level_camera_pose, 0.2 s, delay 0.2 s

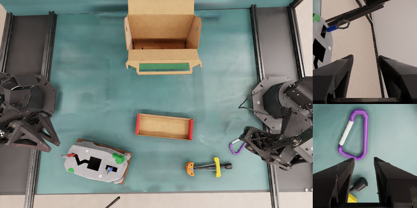R 331 606 -28, -1 100 -1, 80 0 -59, 22. L -258 474 -9, 83 12 -54, -10 -93 -36, 30. Camera 681, 2 98 19, 100 -2 0
R583652243499600499580500441022 L435619248583512446490407464030

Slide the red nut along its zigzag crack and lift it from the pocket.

R584653244501600501580500440022 L431629245584524451478433429031
